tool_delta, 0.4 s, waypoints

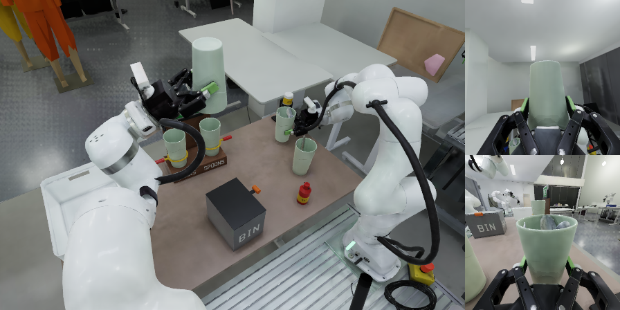R 243 890 1049, -96 12 -24, -24 0 97, 77. L -48 359 613, 84 -44 31, 34 0 -94, 79. Camera 982, 1 72 70, 100 -1 0

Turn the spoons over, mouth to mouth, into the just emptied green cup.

R518498497500500500460 L500500500500500500460
